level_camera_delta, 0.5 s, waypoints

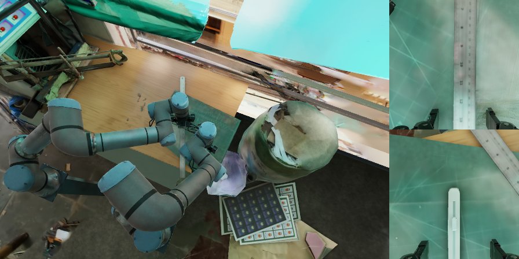R 59 1243 295, 0 100 0, -81 0 58, 79. L -67 1252 446, 0 100 0, -100 0 -2, 63. Camera 1273, 0 95 30, 100 0 0

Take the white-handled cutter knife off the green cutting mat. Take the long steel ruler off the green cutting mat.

R500500492501499500463 L499502500500500500488
